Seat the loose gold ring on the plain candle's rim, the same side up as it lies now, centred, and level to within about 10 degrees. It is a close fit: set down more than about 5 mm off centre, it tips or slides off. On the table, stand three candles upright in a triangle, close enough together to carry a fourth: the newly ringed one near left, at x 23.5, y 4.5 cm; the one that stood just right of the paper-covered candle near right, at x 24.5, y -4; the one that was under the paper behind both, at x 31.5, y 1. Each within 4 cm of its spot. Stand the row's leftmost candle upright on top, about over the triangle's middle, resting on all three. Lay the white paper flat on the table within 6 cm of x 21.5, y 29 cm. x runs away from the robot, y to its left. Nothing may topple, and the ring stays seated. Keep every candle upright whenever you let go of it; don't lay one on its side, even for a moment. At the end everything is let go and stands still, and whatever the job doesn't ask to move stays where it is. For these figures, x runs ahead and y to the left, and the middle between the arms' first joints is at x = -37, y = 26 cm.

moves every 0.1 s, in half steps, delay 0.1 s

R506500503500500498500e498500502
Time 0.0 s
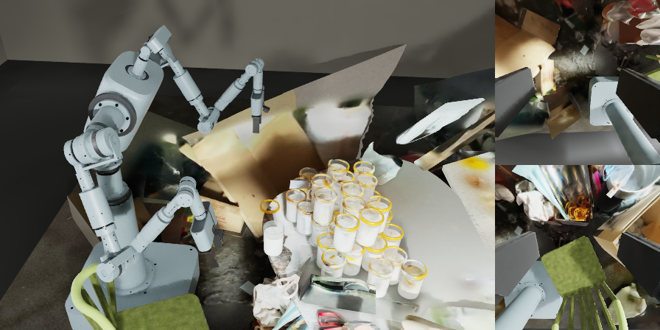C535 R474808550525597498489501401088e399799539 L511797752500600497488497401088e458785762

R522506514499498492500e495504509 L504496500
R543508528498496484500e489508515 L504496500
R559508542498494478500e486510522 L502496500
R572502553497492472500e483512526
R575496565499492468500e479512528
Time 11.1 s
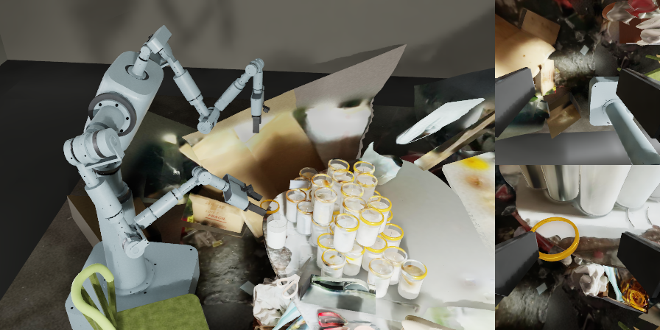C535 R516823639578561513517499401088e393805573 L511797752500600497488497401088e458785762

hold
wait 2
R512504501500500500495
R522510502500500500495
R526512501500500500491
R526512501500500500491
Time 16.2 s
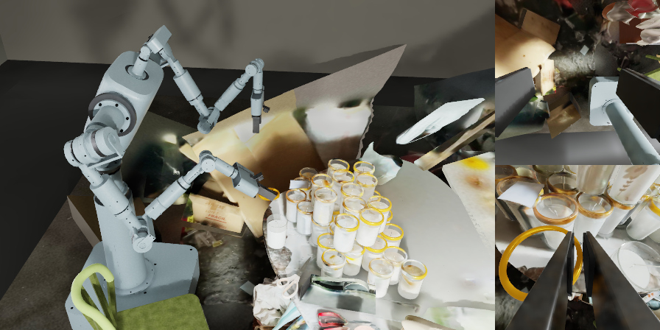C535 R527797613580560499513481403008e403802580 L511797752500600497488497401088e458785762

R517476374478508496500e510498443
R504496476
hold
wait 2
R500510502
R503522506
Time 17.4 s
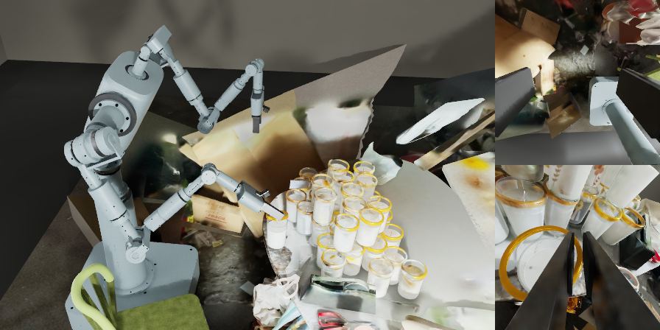C535 R531798589581556486507466406008e403803567 L511797752500600497488497401088e458785762

R501504488502500500500
R501504488504500500500
R501510486514502501500
R501516486524500502500
R501512488516500502500
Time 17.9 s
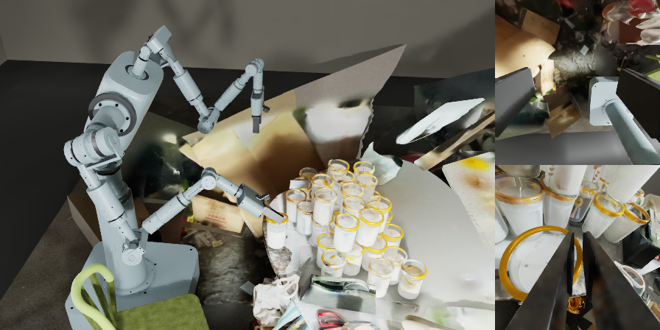C535 R531800587581557491508473404008e401803565 L511797752500600497488497401088e458785762

R501512488514502503500
R501512490520500500500
R499512490516500500500
R499506492506502501522
R500500498502500500522
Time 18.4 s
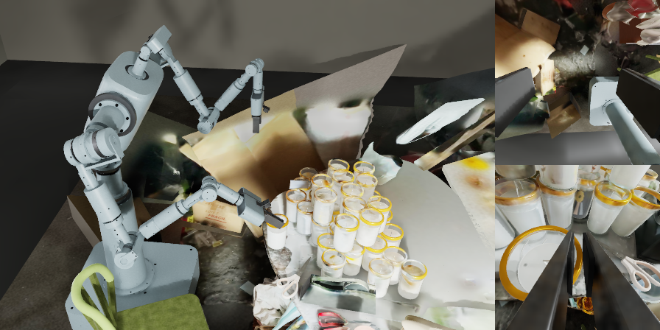C535 R532803585581559499508488401020e398804562 L511797752500600497488497401088e458785762

R500500500500500500510
hold
hold
hold
R496488500506500501540
R492478499510500503540
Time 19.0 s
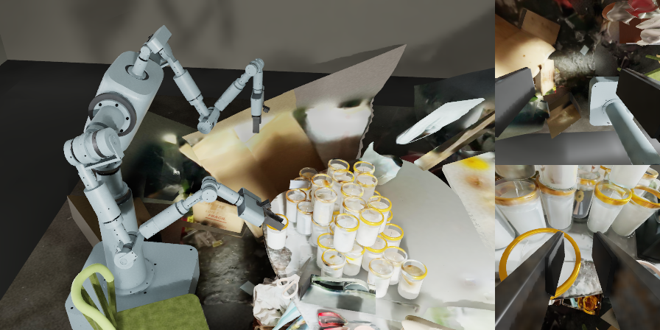C535 R531803585580561500508490401047e399804562 L511797752500600497488497401088e458785762

R490472499510500501523
R490472499510500501500
R490474499510500503500
R494478499506500501500
R500488498
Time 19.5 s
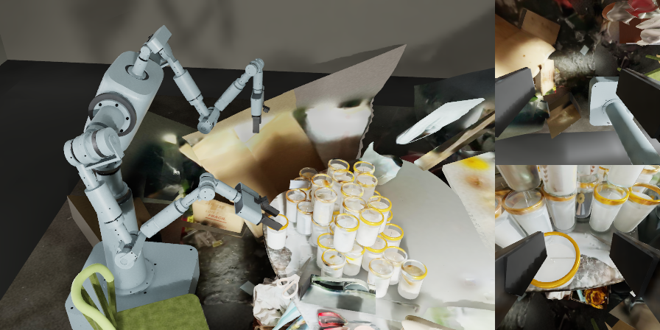C535 R528797584578562505508498400070e401803562 L511797752500600497488497401088e458785762

hold
hold
hold
R514504519502502502500e514498521
R545516570503502508500e549488567
R574516639501500512500e584470620
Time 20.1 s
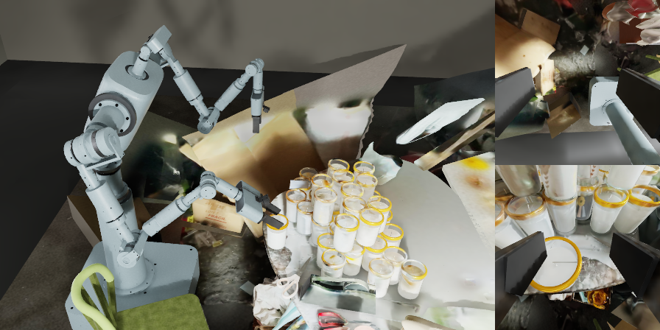C535 R531797587578563504506499400070e404801567 L511797752500600497488497401088e458785762

R582494701495496513500e602448653
R569468726489490509500e594428657
R544456699484488504500e566428632
R520456639488492499500e539448587
R506478558e513478533
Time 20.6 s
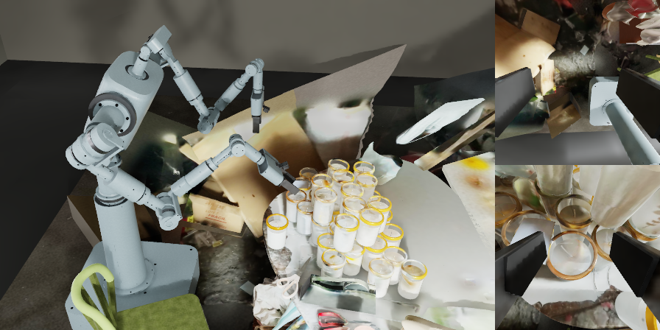C535 R547792634573569503512492401070e424789600 L511797752500600497488497401088e458785762

R501496510
hold
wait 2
R514504523e509488513
R537514567498498502500e526464540
R536512579496496504500e529456547
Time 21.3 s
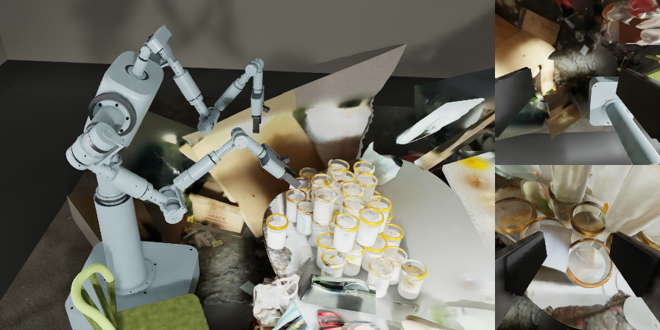C535 R550793641572569501512489401070e427785605 L511797752500600497488497401088e458785762

R514502541e515476525
R501500512
hold
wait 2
R516512498504500500500e502498500
R544536498508498501500e508494499
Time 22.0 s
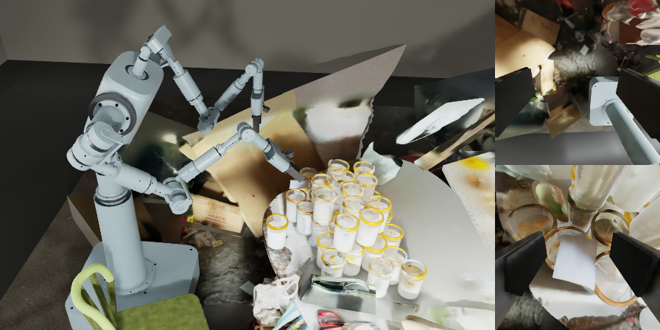C535 R554794650572570503514489402070e430780610 L511797752500600497488497401088e458785762

R544544498510498503500e510492501
R520522498e504496500
R504504498
hold
hold
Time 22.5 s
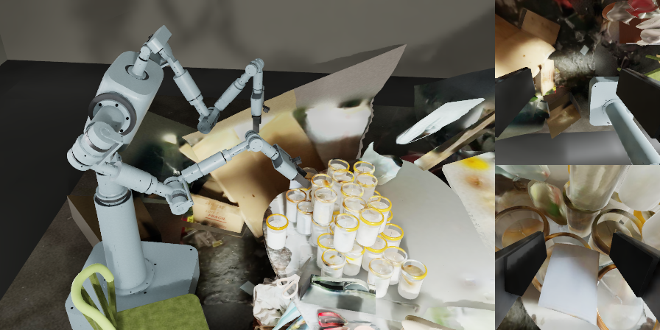C535 R561800649571570506515494401070e432779610 L511797752500600497488497401088e458785762

hold
R503510506
R503520510
R501522506
R500520500e506510477
R500514498e510508475
R502510496
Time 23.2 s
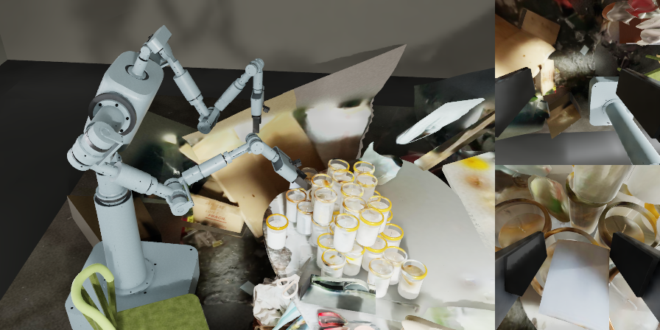C535 R561804650571570507515495401070e432780608 L511797752500600497488497401088e458785762

R500508500
R500504500500500500495
R500502500500500500495
R500500500500500500495
R500500500500500500495
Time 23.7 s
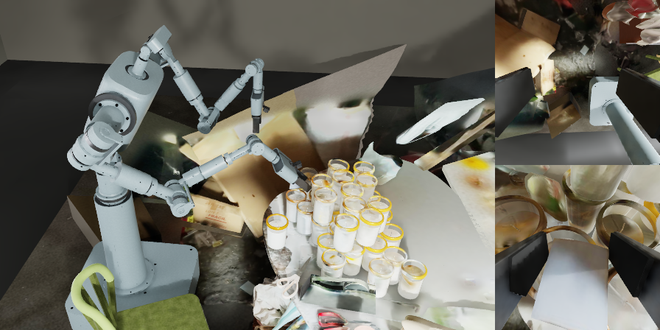C535 R561805650571570506515494401064e432780607 L511797752500600497488497401088e458785762

R500500500500500500495
R500500500500500500495
R500500500500500500495
R500500500500500500507
R498488500
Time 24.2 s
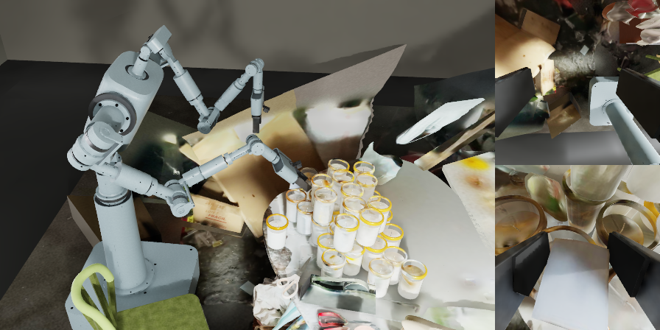C535 R561805650571570506515494401062e433780607 L511797752500600497488497401088e458785762

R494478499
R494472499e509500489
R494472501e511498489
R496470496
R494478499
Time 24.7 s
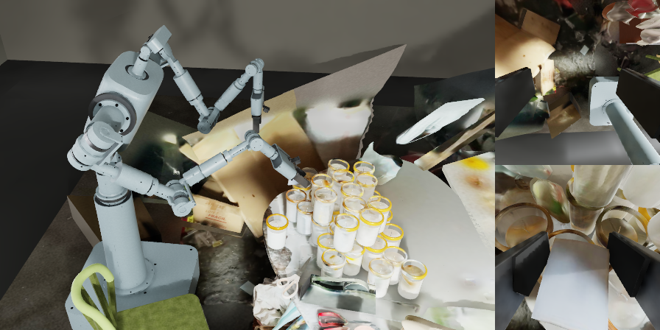C535 R559799650570571507515494401062e434780606 L511797752500600497488497401088e458785762

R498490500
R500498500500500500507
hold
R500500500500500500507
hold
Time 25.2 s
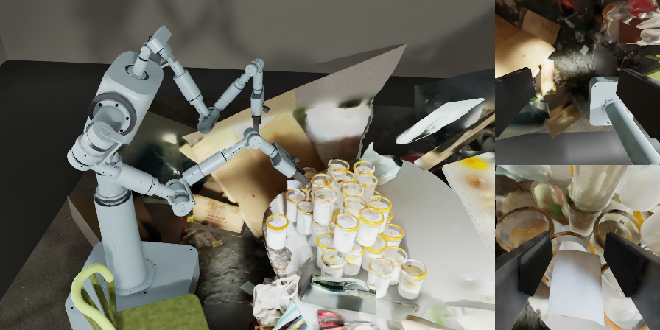C535 R559798650571571507515494401056e434779607 L511797752500600497488497401088e458785762

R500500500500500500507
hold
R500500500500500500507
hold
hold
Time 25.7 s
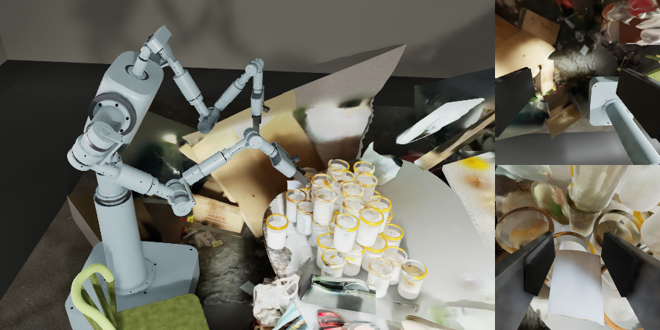C535 R559798650571571507515494401051e433780607 L511797752500600497488497401088e458785762

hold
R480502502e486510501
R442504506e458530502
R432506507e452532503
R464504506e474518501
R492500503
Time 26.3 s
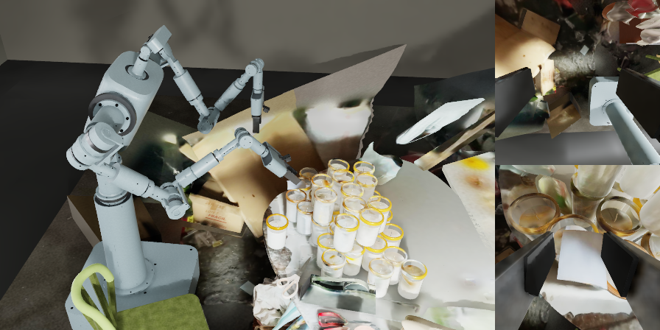C535 R550798651570571507515495401051e427784607 L511797752500600497488497401088e458785762

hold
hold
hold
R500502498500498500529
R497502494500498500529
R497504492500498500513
